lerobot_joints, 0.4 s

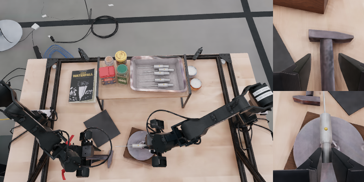R joints 20 105 66 -15 14 15, -116 -16 98, 3 62 -78, 100 -1 3, 12. L joints -44 82 24 3 -28 -34, -142 198 41, 0 -68 -73, -100 2 -2, 36. Camera -296 31 1046, 42 -1 -91, -3 -100 0
{"right_j1.pos": 20.1, "right_j2.pos": 104.5, "right_j3.pos": 66.3, "right_j4.pos": -15.1, "right_j5.pos": 13.6, "right_j6.pos": 15.1, "right_grip.pos": 15, "left_j1.pos": -43.9, "left_j2.pos": 82.1, "left_j3.pos": 23.6, "left_j4.pos": 2.6, "left_j5.pos": -27.6, "left_j6.pos": -33.5, "left_grip.pos": 45}

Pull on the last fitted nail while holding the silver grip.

{"right_j1.pos": 20.1, "right_j2.pos": 104.5, "right_j3.pos": 66.3, "right_j4.pos": -15.1, "right_j5.pos": 13.6, "right_j6.pos": 15.1, "right_grip.pos": 0, "left_j1.pos": -30.7, "left_j2.pos": 80.5, "left_j3.pos": 37.3, "left_j4.pos": -8.5, "left_j5.pos": -20.3, "left_j6.pos": -23.0, "left_grip.pos": 33}
